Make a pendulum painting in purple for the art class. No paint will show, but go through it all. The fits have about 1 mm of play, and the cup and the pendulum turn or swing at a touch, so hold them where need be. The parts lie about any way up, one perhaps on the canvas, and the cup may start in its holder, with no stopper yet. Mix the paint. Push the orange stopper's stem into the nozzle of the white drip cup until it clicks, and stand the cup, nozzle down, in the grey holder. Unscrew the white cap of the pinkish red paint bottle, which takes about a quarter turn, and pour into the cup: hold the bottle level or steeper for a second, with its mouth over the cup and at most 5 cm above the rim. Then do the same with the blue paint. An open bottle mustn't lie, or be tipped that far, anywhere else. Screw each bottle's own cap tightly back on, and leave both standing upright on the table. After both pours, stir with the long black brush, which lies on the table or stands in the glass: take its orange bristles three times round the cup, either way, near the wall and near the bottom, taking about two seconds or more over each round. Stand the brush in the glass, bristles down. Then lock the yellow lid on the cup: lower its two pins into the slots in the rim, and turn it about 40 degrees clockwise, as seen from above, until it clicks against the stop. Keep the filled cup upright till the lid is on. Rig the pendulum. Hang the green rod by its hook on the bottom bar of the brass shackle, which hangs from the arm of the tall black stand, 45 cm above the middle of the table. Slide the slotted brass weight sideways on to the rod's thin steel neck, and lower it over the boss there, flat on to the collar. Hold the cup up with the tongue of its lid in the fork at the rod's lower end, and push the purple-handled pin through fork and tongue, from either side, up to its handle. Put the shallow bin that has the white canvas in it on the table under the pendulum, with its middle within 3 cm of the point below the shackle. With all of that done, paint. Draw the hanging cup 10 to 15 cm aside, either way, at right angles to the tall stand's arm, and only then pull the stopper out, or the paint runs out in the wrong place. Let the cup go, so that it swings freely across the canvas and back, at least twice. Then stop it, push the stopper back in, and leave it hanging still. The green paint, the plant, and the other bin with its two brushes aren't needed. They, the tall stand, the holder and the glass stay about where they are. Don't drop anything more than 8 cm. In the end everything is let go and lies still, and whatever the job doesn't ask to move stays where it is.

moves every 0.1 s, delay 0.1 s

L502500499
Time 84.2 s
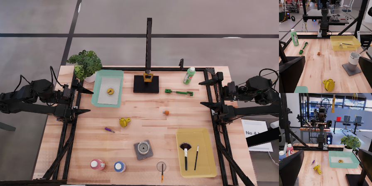C565 R559660322400503508507492599080 L442677321597525495496499400080

L510501496500502501500
L520503492501505502500
L529505488501507502500
L536509484501509503500
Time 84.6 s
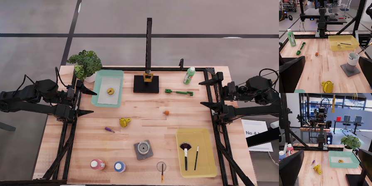C565 R559660322400503508507492599080 L449678318596527490490499400080

L542513481501510503500
L546518477502511503500
L548525474502512504500
L547531472502513504500
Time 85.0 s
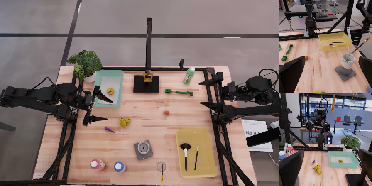C565 R559660322400503508507492599080 L467686309592533477476500403080

L544538471502514504500
L539542471501514504500
L534546471501513504500
L528548471501513503500
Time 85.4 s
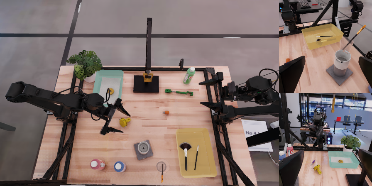C565 R559660322400503508507492599080 L483703297583539461458499409080

L521547473501513502500
L515545477500511503500
L510541480500509503500
L506535484501508502500
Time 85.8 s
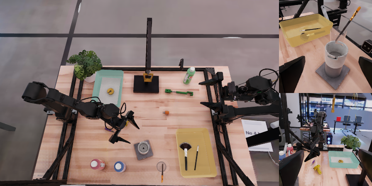C565 R559660322400503508507492599080 L489721288575542449445498417080

L503526488501506501500
L501516493500503501500
L500506497
L499503499
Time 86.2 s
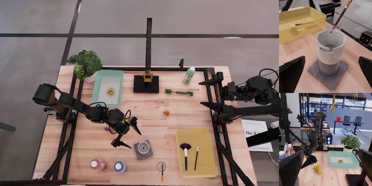C565 R559660322400503508507492599080 L490728284572543445440498420080

hold
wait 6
L505502497
L510502494500500499500
L511502493
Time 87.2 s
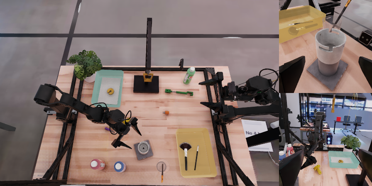C565 R559660322400503508507492599080 L491729283571543445440498420080

L509502494
L508503495500500499500
L508502495
L509501495
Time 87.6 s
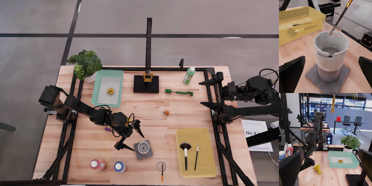C565 R559660322400503508507492599080 L494730281572542445440499420080

L506501497
L505502497
L505501497
L505501497
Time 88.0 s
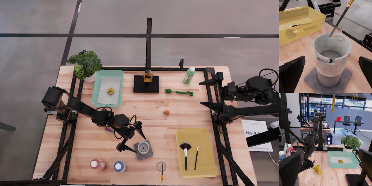C565 R559660322400503508507492599080 L496731280572542445439498420080

L505501497
L505501497
L504501497
L503501497
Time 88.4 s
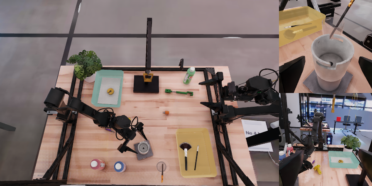C565 R559660322400503508507492599080 L498732278572542445439498420080

L503501498
L503501498
L504501497
L504501498
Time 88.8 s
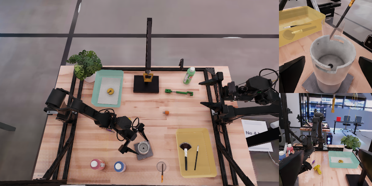C565 R559660322400503508507492599080 L499733277572543445440498420080

L504500498
L504501498
L504501498
L504501498
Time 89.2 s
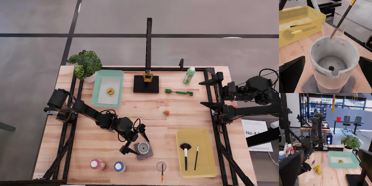C565 R559659322400503508507492599080 L500733276572543445439498420080

L503501498
hold
hold
hold
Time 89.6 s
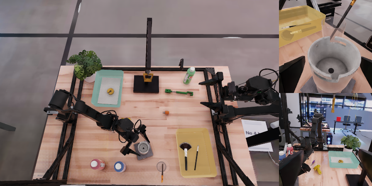C565 R559659322400502508507492599080 L501734276572543445439499420080

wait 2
L500500500500500499465
L500500500500500499465
L500500500500500500477
L500500500500500500489
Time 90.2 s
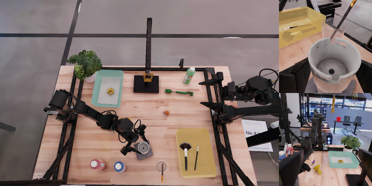C565 R559659322400502508507492599080 L501733276572542445440499420058

L500500500500500500488
L500501500500500500488
L500494499
L499488500
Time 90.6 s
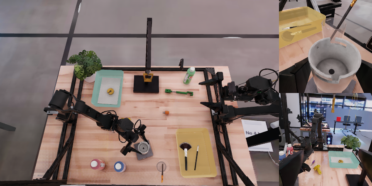C565 R559659322400502508507492599080 L501733276572542445440499420058

L500484500
L500483500
L500483500
L501483500
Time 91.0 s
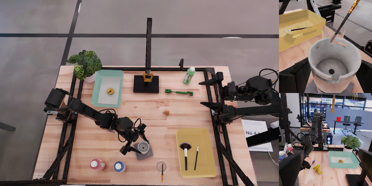C565 R559659322400502508507492599080 L501727276572542445440499420058

L501488500
L500490500
L500486500
L500483500
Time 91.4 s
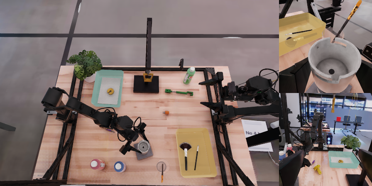C565 R559659322400502508507492599080 L501723276572542445440499420058

L500483499
L501484500
L501483500
L500490500
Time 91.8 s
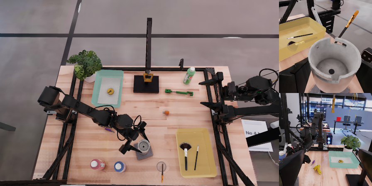C565 R559659322400502508507492599080 L501717276572542445440499420058

L500495499
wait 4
R499501500
R494504501500500496500
R488511501500500491500
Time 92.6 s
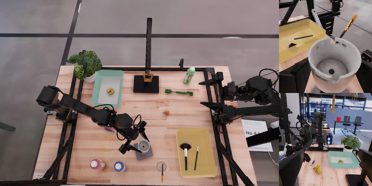C565 R558660323400504508508492599080 L501716276572542445440499420058

R482516503500501487500
R478521503500501484500
R475527504500501481500
R473532506499502478500
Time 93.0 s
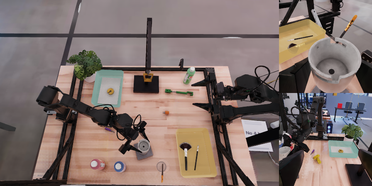C565 R550668324404525508506491599080 L501716276572542445440499420058

R472537506499502476500
R472542506499502474500
R473547507499501472500
R477550508499501471500
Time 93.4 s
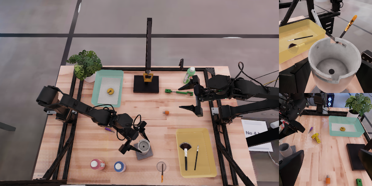C565 R538686327421560510506491599080 L501716276572542445440499420058

R481553508499501470500
R484555507498502470500
R488555508498502470500
R493555507498501470500
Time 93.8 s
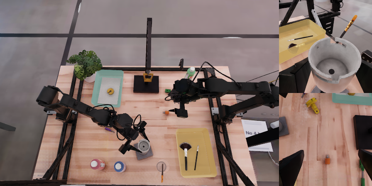C565 R532708329452587508503492600080 L501716276572542445440499420058

R497553507497501471500
R501551506497501473500
R504547505497501475500
R506542504497501477500
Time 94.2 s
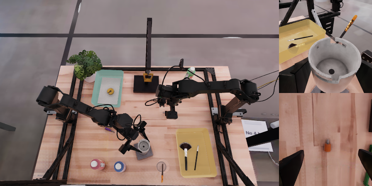C565 R533728332488599504503496600080 L501716276572542445440499420058

R507536503498501480500
R508531502498500482500
R507524502498500486500
R505517502499500490500
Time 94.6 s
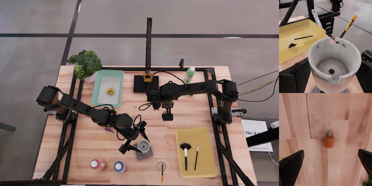C565 R537741332514599501502499600080 L501716276572542445440499420058

R503510501499500494500
R502504500
hold
hold
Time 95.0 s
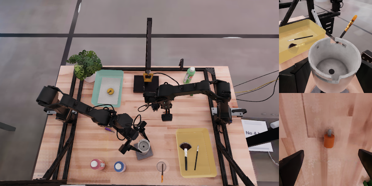C565 R537743333519598500502500600080 L501716276572542445440499420058

hold
hold
R500505500500501500462
R500510500501502500462
R501508500500502500474
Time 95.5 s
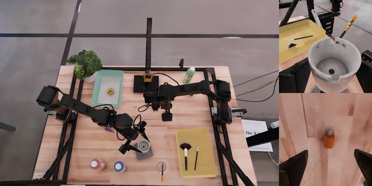C565 R538745333519598500503500600048 L501716276572542445440499420058

R501507500500501499493
R501508499500501499500
R500506500
R501506500
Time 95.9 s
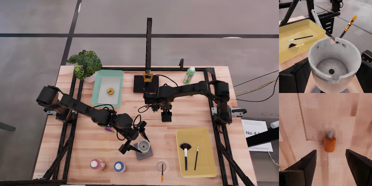C565 R538748332520598500505499600042 L501716276572542445440499420058

R501506500
R501507499
R500506500
R500505500
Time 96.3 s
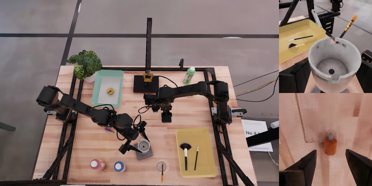C565 R538750332519598500505499600042 L501716276572542445440499420058

R501505500500501500500
R501505500
R500503501
R500503500
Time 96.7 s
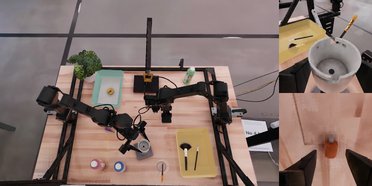C565 R539751332519598500506499600042 L501716276572542445440499420058

R500504500
R501505500
R501505501
R501504501
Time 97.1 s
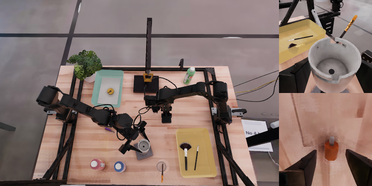C565 R539753332519598500506499600042 L501716276572542445440499420058

R500504500
R500505500
R500505500
R501504500
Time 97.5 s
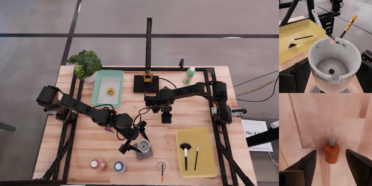C565 R539755332519598500506499600042 L501716276572542445440499420058

R501502500
hold
hold
hold
R499500500500500500466
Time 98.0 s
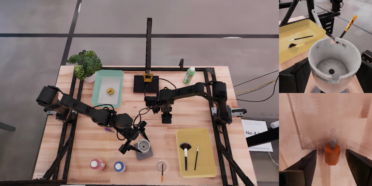C565 R539755332519598500506499600042 L501716276572542445440499420058

R500500500500500500466
R500500500500500500479
R500500500500500500490
R500500500500500500490
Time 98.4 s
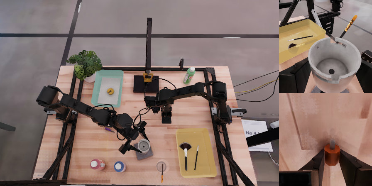C565 R539755332519598500506499600019 L501716276572542445440499420058

R500500500500500500490
R500494500
R501488500
R500484500
R500485500
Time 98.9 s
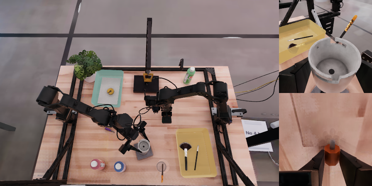C565 R539752332519598500506499600019 L501716276572542445440499420058

R499485500
R499485500
R499486500
R500493501
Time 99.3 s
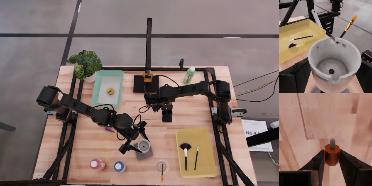C565 R539746332519598500506499600019 L501716276572542445440499420058

R500497500
R500499500
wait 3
R495497497500500506490 L500498506500498500490
R489494496500500512490 L501497511500496500490
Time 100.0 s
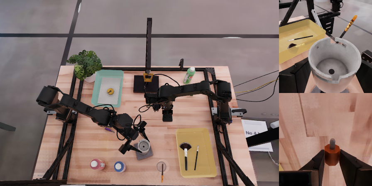C565 R539745332517599500506499600019 L501715276572542445440499420058

R488494495500499513490 L501497513500495500490
R488494495500499513490 L500496513500494501490
R488493495500500514490 L500496514500494501490
R489494495500500514490 L500497512500495500490
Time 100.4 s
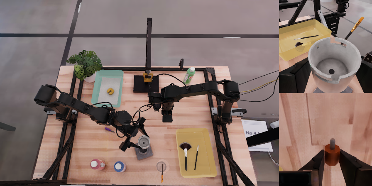C565 R533742331498600501505499600019 L502713281576542451446499416058

R488494495500499514490 L500497512500495500490
R487493495500499514490 L501496513500494500490
R488493495500500513490 L501496513500495500490
R489493495500500513490 L500497513500495501490
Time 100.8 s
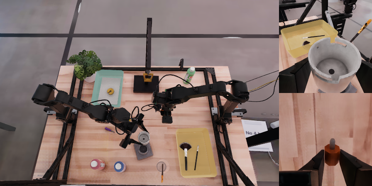C565 R528740329477597501505500600020 L502712287580542457453499412058

R488493494500499514490 L500495514500494500490
R489493494500499513490 L500496513500494500490
R489493495500499513490 L500497514500494500490
R489493495500500514490 L500496513499495500490
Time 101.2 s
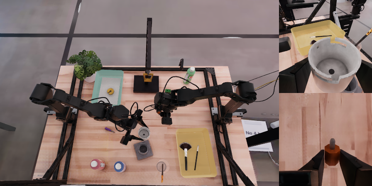C565 R524737327461592501504500600020 L502710291583542462459499409058

R489494495500499514490 L500496512500495501490
R489493495500499514490 L500496512500495501490
R488492495500499514490 L501495513500494500490
R489493495500500513490 L501495512500495500490
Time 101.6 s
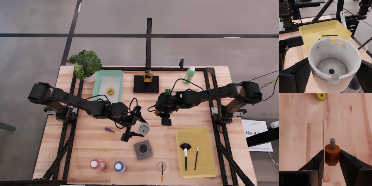C565 R519735325444583501503500600020 L503708296585542468465499406058

R489493495500500513490 L501496513500495500490
R489493494500500514490 L500496514500495500490
R489493495500499513490 L500496513500495500490
R489493495500499513490 L500496512500495500490
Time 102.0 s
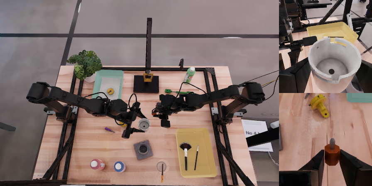C565 R514732323429571501502500600020 L503707301587542474472499404058

R489492495500499514490 L500495514500494500490
R490493495500500513490 L500495513500494500490
R490494495500500512490 L500496512500495500490
R491495496500500511490 L501496510500496500490
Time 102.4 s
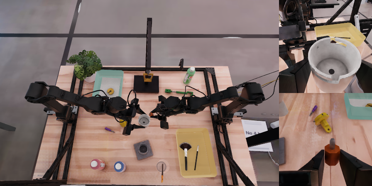C565 R509729321418557501501500600020 L503705305588542480479499402058

R492494496500499511490 L501497510500496500490
R493495497500499510490 L501497508500496500490
R494496497500500508490 L500497509500496500490
R494497497500500507490 L500496508500497500490
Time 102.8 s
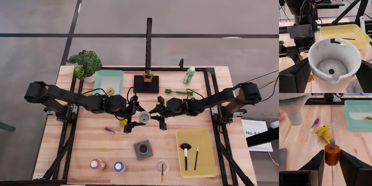C565 R506726319410544500500500600020 L503704309589543485484499401058

R494497498500500507490 L500497507500497500490
R495498499500500506490 L500498506
R496498498500500506490 L501498506499498500490
R497498498500500505490 L501497506500497500490
